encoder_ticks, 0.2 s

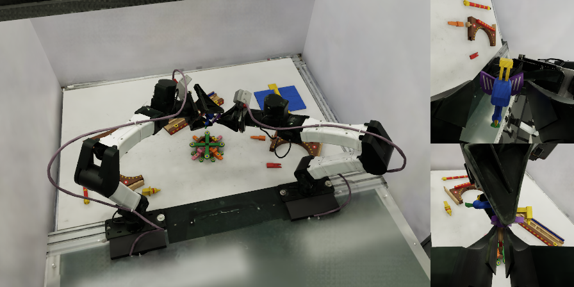R joints 48 48 29 16 -15 -14, 196 -35 256, 46 89 -6, 87 -43 22, 7. L joints -39 72 53 -5 35 -57, 210 -15 264, 23 -91 -33, -23 -39 89, 82. Camera -595 162 1148, 61 -14 -78, -22 -98 0
2591,2595,2378,2229,1872,1894,7,1608,2869,2654,1993,2448,1400,82

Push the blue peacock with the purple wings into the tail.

2591,2595,2378,2229,1872,1894,0,1616,2869,2651,2013,2467,1409,82
